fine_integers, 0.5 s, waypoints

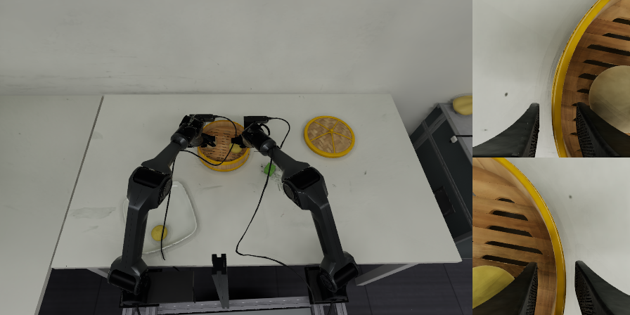R 520 -68 53, 47 -1 -88, 2 -100 2, 28. L 511 139 55, 33 3 -94, 2 -100 -2, 28. Camera -146 12 987, 54 -2 -84, -2 -100 1
51956,-6798,5284,30345,325,7591,2825,51123,13909,5490,-30735,-226,-5216,2830

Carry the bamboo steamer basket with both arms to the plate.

52385,-6986,5436,30370,431,7766,0,51664,13858,5417,-30713,-457,-5454,0
